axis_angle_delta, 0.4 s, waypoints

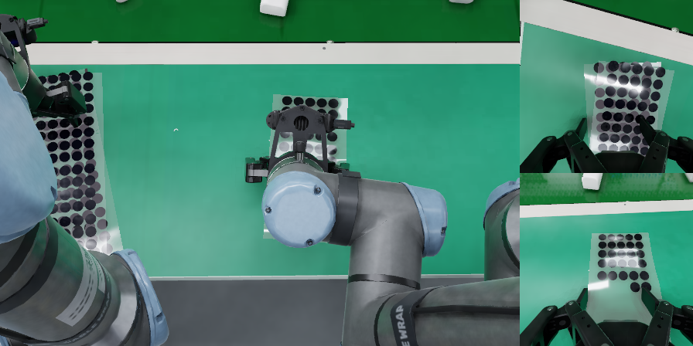R 309 -62 5, 49 -8 -87, -9 -100 4, 87. L 369 326 6, 1 -4 -100, 22 -97 4, 88. Camera -12 13 860, 34 -2 -94, -1 -100 2

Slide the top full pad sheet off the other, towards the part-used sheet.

right position: -0.2 -1.7 0.1; rotation: -0.04 0.01 1.00 0.5; gripper: 8.7
left position: -5.0 -0.2 -0.2; rotation: 0.00 0.00 -1.00 4.3
